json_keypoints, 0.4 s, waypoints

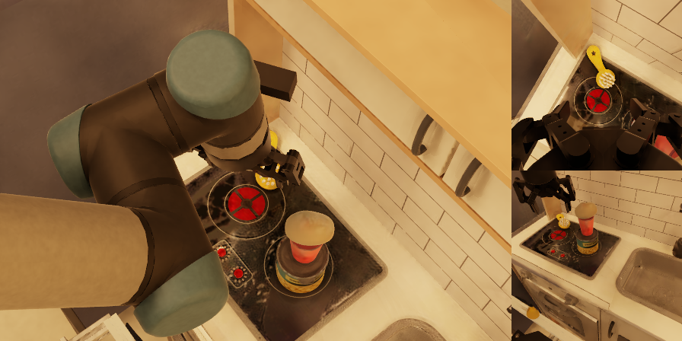R 410 82 91, 22 13 -97, 53 -85 1, 85. Camera 156 -264 814, 31 40 -86, 79 -61 0
{"arm": {"points": [383.3, 65.9, 207.1, 381.9, 125.9, 90.7, 437.6, 37.3, 91.4]}}

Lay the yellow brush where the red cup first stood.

{"arm": {"points": [373.2, 64.3, 215.0, 372.0, 124.6, 98.8, 427.5, 35.7, 99.4]}}
